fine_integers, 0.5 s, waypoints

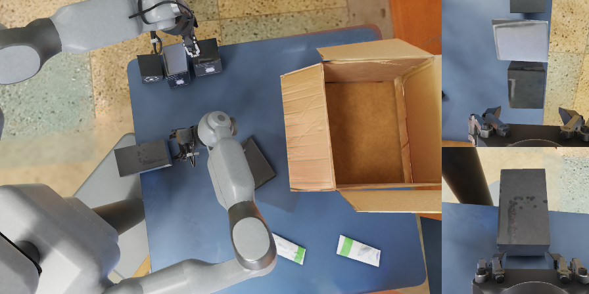R 358 -30 101, -41 29 -86, 60 80 -1, 61. L 664 94 272, 19 -18 -97, 66 75 -1, 89. Camera 386 -208 1438, 6 4 -100, 63 -78 1
35782,-2959,10053,-8282,-24975,-2117,6061,66384,9436,27214,10259,27048,-1465,8880

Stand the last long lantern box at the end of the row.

36333,-2887,11256,-8509,-25002,-2253,5972,66390,9403,27244,10156,27059,-1481,8940
